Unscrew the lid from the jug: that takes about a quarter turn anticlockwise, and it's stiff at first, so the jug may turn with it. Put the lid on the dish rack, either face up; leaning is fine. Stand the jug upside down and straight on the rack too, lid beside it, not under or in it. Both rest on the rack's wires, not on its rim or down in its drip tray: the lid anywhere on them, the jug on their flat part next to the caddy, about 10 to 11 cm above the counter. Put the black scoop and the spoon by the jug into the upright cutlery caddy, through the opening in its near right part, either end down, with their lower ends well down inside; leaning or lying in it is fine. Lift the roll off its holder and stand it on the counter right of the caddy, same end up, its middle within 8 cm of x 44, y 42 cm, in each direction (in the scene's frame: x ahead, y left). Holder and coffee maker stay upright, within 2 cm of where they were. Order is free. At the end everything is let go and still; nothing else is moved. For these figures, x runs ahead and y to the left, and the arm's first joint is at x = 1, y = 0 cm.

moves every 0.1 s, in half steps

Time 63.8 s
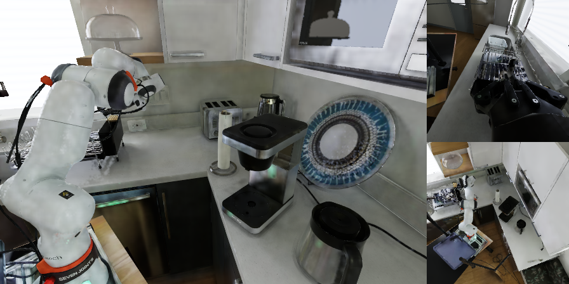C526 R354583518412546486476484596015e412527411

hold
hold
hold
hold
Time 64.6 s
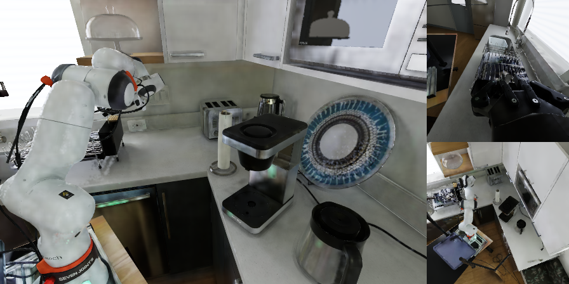C526 R354582518412546485476485596033e412527411

hold
hold
hold
hold
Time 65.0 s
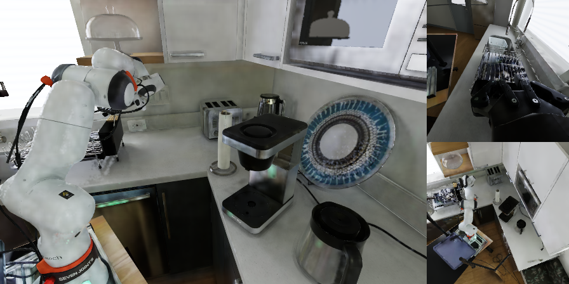C526 R354582518412546485476485596033e412527411

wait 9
R523474503
R546446508
R572426506502496500500
R589416503504494497500
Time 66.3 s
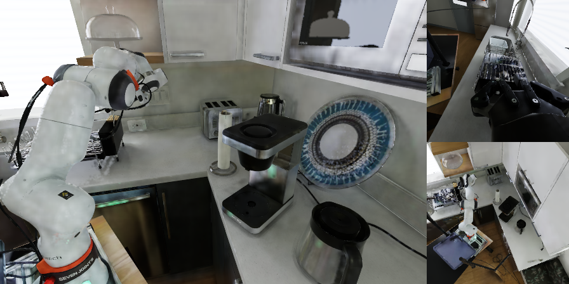C526 R360576518413546484475484595033e413528411

R590440483509484493500
R586468465513476490500
R564490464513474490500
R558502457517468489500
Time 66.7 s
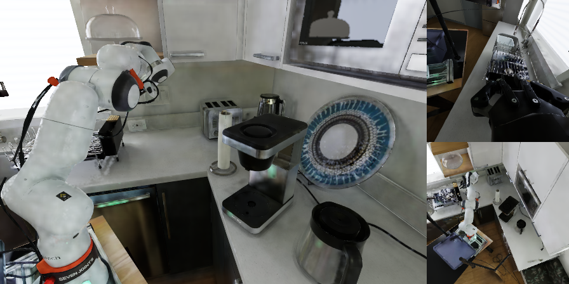C526 R372570513417552479466483592033e416528410

R560508451520464487500
R551506458519470489500
R554504454521468489506
R559504447523464489506
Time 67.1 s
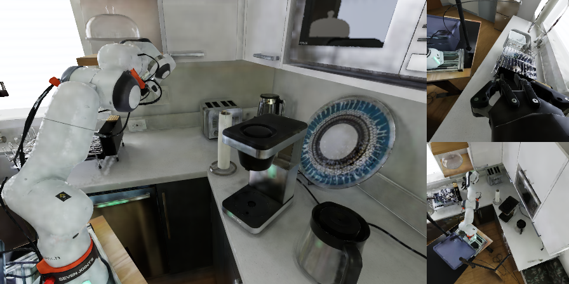C526 R381572505427560469448480583037e417529410

R551502450519468491500
R557498445521468489500
R562498438522464487500
R552496444521468489500
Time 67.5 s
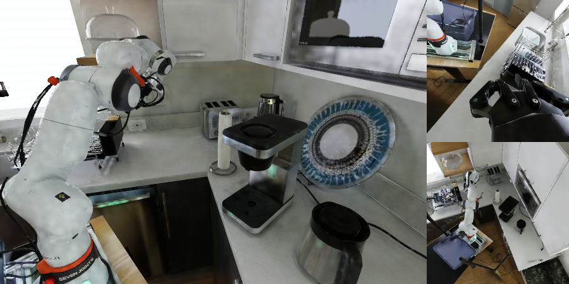C526 R391573498437568463434478572039e417527409

R554496438520468487500
R557500431522464487500
R547504435519468489500
R550504428518466487505
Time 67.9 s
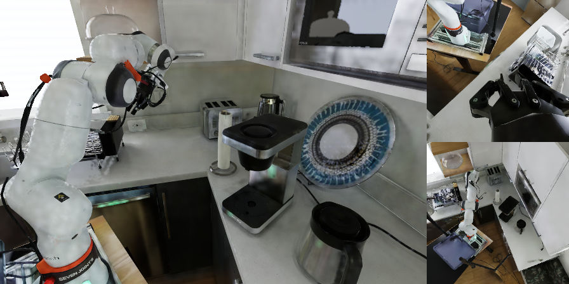C526 R398573493446575460424477560039e416524405

R556506423520462487505
R548508430519466489500
R550508426518466487500
R556512423522464485500
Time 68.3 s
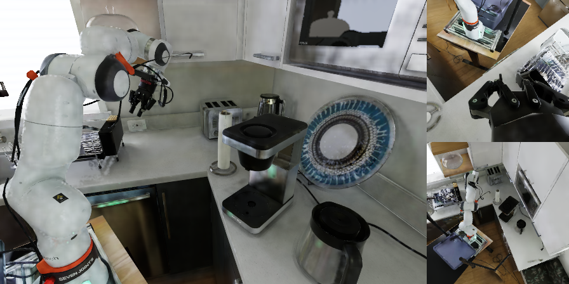C526 R408574483460581457412480544045e414518398

R547514435520468487500
R549514432522466487500
R554516427524464484500
R551518432522466487500
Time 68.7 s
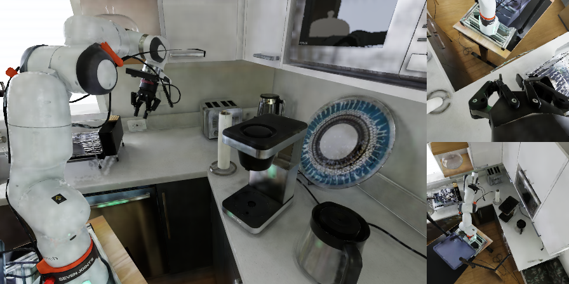C526 R417574475472587459406483528045e410512390

R554518423522470485506
R555520419522472485506
R560522414524474482505
R546520429520478487500
